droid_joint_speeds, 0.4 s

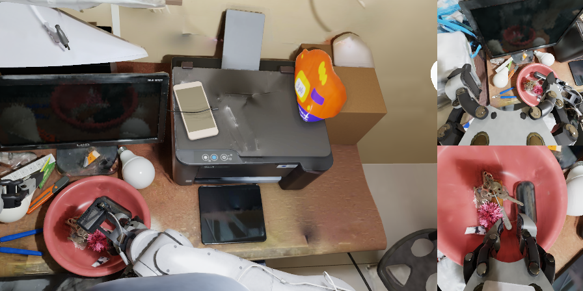R joints -37 -67 13 -99 -49 22 54, 417 65 52, 47 43 -77, 76 -64 10, 26. L joints 69 -54 -86 -135 56 21 -80, 461 244 305, 82 -12 -56, -15 -99 -1, 121. Camera 144 5 1037, 44 -18 -88, -8 -98 16

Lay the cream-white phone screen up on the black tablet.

[0.12, 0.11, 0.09, -0.29, 0.06, 0.11, 0.27, 0.75, 0.00, 0.00, 0.00, 0.00, 0.00, 0.00, 0.00, 0.00]
